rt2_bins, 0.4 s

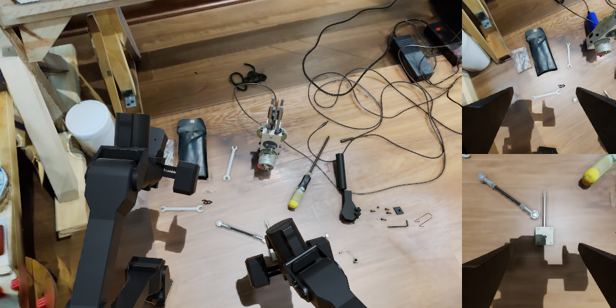R 160 -50 55, 33 24 -91, 57 -82 -1, 86. L 216 251 218, 50 5 -87, 10 -99 0, 86. Camera -54 -2 910, 45 16 -88, 32 -95 -1

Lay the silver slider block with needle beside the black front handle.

0 130 128 125 128 128 129 99 128 128 128 128 128 128 0
